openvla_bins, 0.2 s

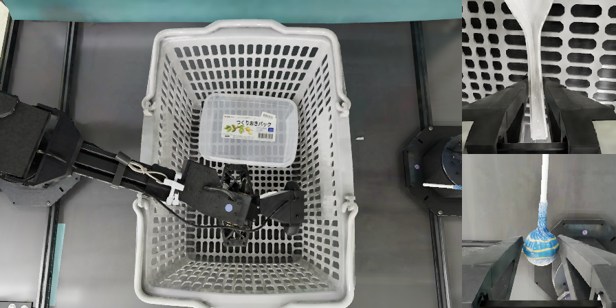R 349 48 489, -29 24 93, 2 -97 26, 24. L 6 104 741, -1 10 99, -1 99 -10, 11. Camera 795, -3 -24 -97

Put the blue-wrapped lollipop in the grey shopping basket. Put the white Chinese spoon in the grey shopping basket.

128 129 128 128 128 127 0 128 128 128 128 128 128 0
